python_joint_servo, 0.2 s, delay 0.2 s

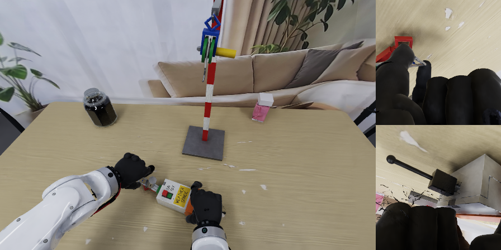R joints -106 -78 48 -100 -105 40 17, 351 -53 29, 35 31 -89, -91 33 -24, 80, tips -23 -88 213, -5 -197 208, -4 -128 129, 4 -129 100, 23 -132 101. L joints 90 -53 -65 -102 81 -15 -18, 422 155 58, -6 -16 -99, 94 -34 -1, 19, tips -10 147 192, -1 164 183, -21 139 96, -6 135 87, 10 128 81. Camera 161 -12 621, 68 1 -74, 0 -100 -1
right.servo_j([-1.844, -1.356, 0.831, -1.751, -1.839, 0.692, 0.300])
right.gripper.move(0.080)
right.move_thumb(-0.023, -0.088, 0.213)
right.move_index(-0.005, -0.197, 0.208)
right.move_middle(-0.004, -0.128, 0.129)
right.move_ring(0.004, -0.129, 0.100)
right.move_little(0.023, -0.132, 0.101)
left.servo_j([1.574, -0.928, -1.133, -1.787, 1.420, -0.268, -0.314])
left.gripper.move(0.019)
left.move_thumb(-0.010, 0.147, 0.192)
left.move_index(-0.001, 0.164, 0.183)
left.move_middle(-0.021, 0.139, 0.096)
left.move_ring(-0.006, 0.135, 0.087)
left.move_little(0.010, 0.128, 0.081)

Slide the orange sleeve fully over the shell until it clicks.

right.servo_j([-1.863, -1.383, 0.860, -1.745, -1.856, 0.658, 0.289])
right.gripper.move(0.037)
right.move_index(-0.005, -0.198, 0.208)
left.servo_j([1.558, -0.939, -1.195, -1.592, 1.216, -0.412, -0.134])
left.gripper.move(0.000)
left.move_index(-0.001, 0.165, 0.183)
